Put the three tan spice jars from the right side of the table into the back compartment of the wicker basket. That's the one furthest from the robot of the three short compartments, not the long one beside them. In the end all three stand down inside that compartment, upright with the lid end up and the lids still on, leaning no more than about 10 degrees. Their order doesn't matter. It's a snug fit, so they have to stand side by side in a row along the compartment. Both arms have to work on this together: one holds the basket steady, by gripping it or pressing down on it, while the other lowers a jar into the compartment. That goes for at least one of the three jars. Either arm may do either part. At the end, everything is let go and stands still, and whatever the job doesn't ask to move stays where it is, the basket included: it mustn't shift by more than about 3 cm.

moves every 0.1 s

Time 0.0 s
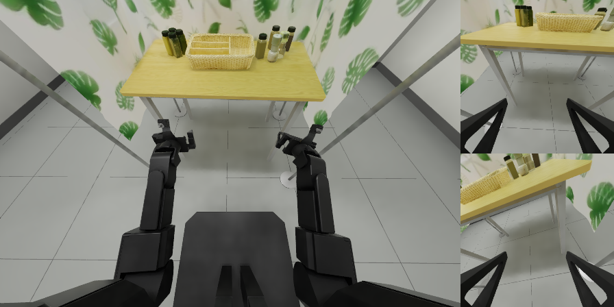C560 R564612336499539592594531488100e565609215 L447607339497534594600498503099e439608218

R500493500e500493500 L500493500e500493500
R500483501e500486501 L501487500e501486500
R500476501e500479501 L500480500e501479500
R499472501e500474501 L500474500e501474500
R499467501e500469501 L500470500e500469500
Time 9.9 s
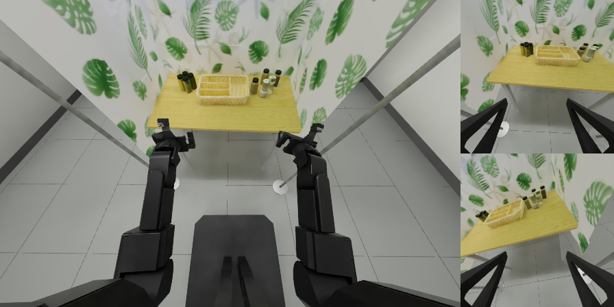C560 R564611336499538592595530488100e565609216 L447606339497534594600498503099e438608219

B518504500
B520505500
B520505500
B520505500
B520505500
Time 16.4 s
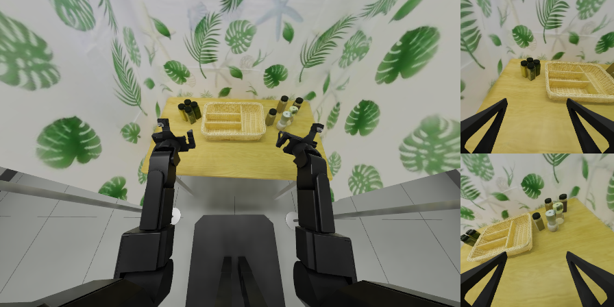C560 R564611336499538592595530488100e565609216 L447606339497534594600498503099e439608218

B520505500
B520505500
B519505500
B519506500
B519506500
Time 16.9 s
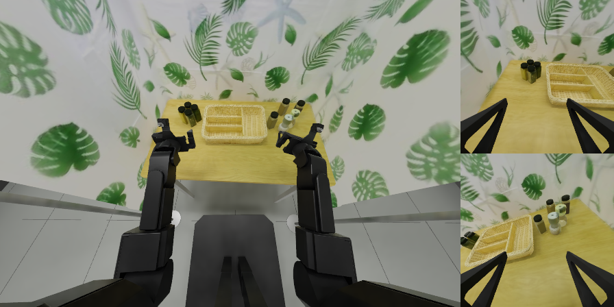C560 R564611336499538592595530488100e565609216 L447606339497534594600498503099e439608218

B520506500
B520505500
B520505500
B520505500
B520505500
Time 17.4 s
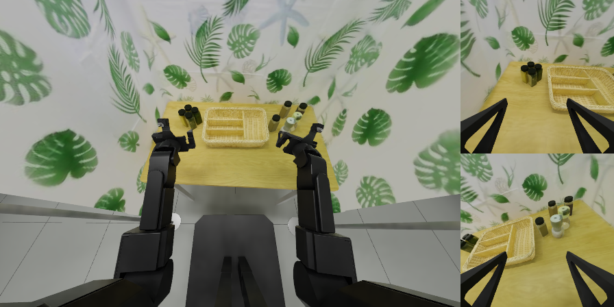C560 R564611336499538592595530488100e565609216 L447606339497534594600498503099e439608218

B520505500
B520505500
B520505500
B520505500
B520505500
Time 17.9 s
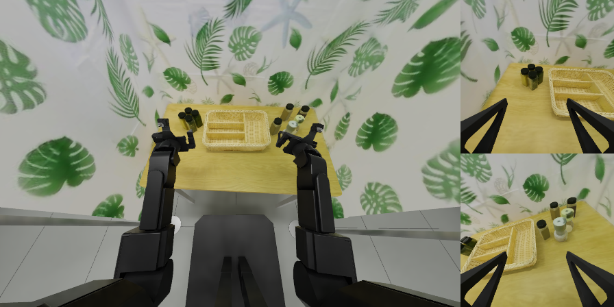C560 R564611336499538592595530488100e565609216 L447606339497534594600498503099e439608218

B520505500
B520506500
B520506500
B520506500
B520505500
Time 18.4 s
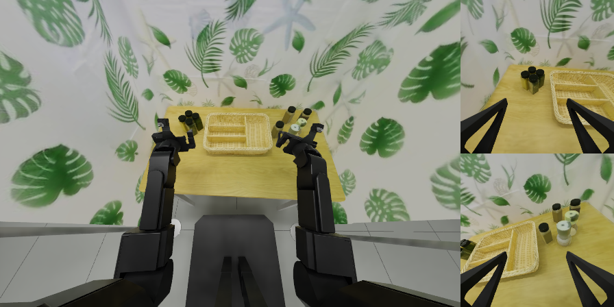C560 R564611336499538592595530488100e565609216 L447606339497534594600498503099e439608218

B520505500
B520505500
B520505500
B520505500
B520505500
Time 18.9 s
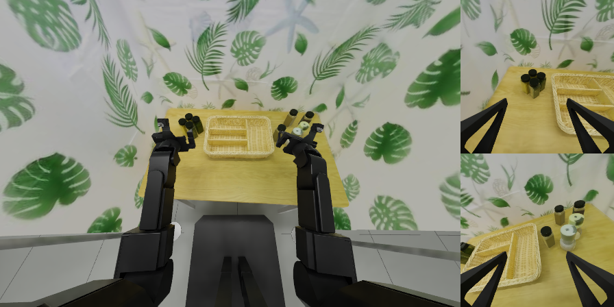C560 R564611336499538592595530488100e565609216 L447606339497534594600498503099e439608218

B520505500
B519505500
B519505500
B519506500
B520506500
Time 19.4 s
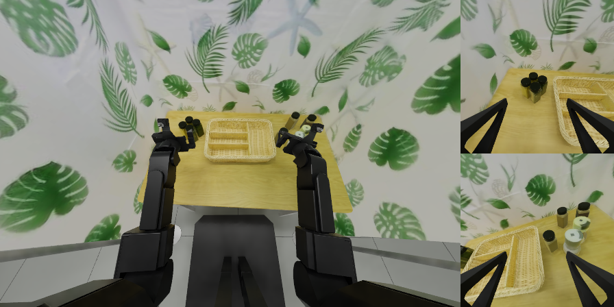C560 R564611336499538592595530488100e565609216 L447606339497534594600498503099e439608218

B520506500
B520505500
B520505500
B520505500
B520505500
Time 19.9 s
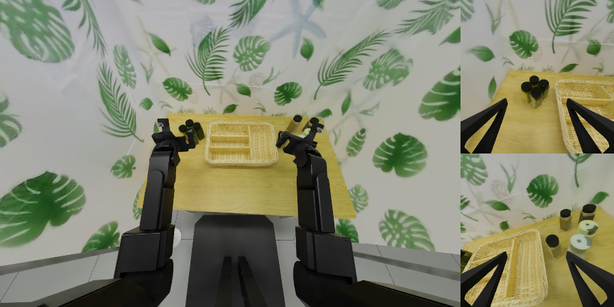C560 R564611336499538592595530488100e565609216 L447606339497534594600498503099e439608218

B520505500
B520505500
B520505500
B520505500
B520505500
